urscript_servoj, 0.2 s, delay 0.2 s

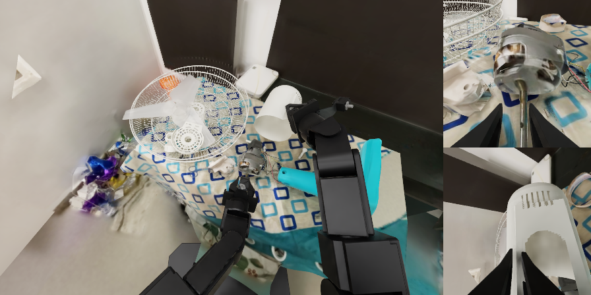R joints -5 2 4 -106 -62 -36 31, 589 -167 230, 88 24 -40, -27 -44 -86, 9. L joints -6 5 -41 69 3 28 3, 449 -46 30, 90 -22 -38, -24 -97 -1, 30. Torso joints 0. Base. Camera 218 24 655, 50 0 -87, 0 -100 0
servoj([-0.0826, 0.0396, 0.0627, -1.8559, -1.0740, -0.6266, 0.5348]) # right
rq_move(231) # right
servoj([-0.1099, 0.0836, -0.7170, 1.2054, 0.0603, 0.4879, 0.0528]) # left
rq_move(178) # left
set_torso([0.000])
set_base([0.000, 0.000, 0.0000])

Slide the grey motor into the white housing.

rq_move(255) # right
servoj([-0.0714, 0.0836, -0.7591, 1.1822, 0.1196, 0.5172, 0.0642]) # left
rq_move(177) # left
set_base([0.000, 0.000, -0.0001])
